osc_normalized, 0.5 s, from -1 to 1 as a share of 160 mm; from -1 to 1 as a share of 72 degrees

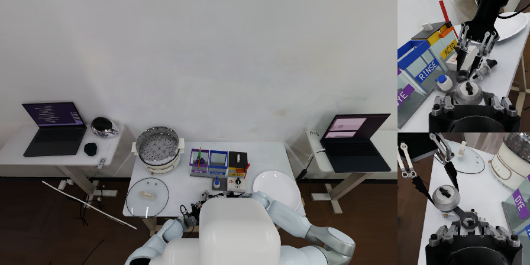R 417 -61 117, 30 73 -61, 94 -9 34, 34. L 368 -3 123, 61 -60 -53, -79 -47 -39, 55. Camera -68 36 1339, 64 1 -77, 1 -100 -1

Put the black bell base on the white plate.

[0.037, 0.018, -0.095, 0.000, 0.000, 0.000, 1.00, -0.034, -0.016, 0.097, 0.001, -0.001, -0.001, 0.68]
